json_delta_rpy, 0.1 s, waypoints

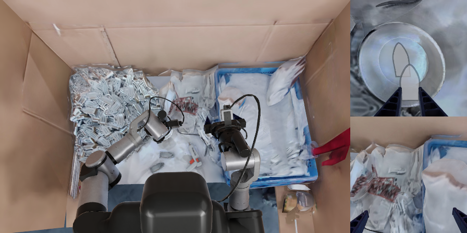R 445 -222 286, 82 12 -56, 14 -99 -1, 103. L 445 58 63, 17 -6 -98, -97 -21 -15, 23. Camera 61 -31 1369, 34 0 -94, -3 -100 -1

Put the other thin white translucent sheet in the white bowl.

{"left": {"position": {"x": 5.9, "y": -4.2, "z": -10.0}, "rotation": {"roll": 0.2, "pitch": 0.0, "yaw": -0.1}, "grip": 0.16}}
